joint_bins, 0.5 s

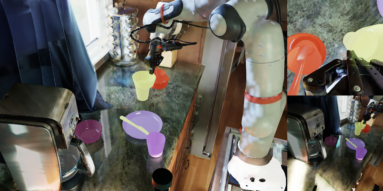R joints -12 14 -24 -110 24 118 -28, 523 -286 140, 9 24 -97, 33 91 26, 2. Camera 125 811 835, 30 -75 -59, -93 -37 0

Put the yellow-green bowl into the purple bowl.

160 108 141 105 123 150 181 0
